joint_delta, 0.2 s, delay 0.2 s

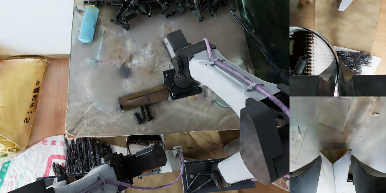R joints 18 103 63 -50 3 99, 283 -109 24, 0 -5 -100, -99 -16 1, 51. L joints -73 88 21 9 9 8, 51 -23 -40, -1 -54 -84, -99 -8 6, 5. Camera 102 -4 704, 24 -2 -97, -10 -100 0

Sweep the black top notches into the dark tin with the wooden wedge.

R495476458507506500459 L500500500500500500495
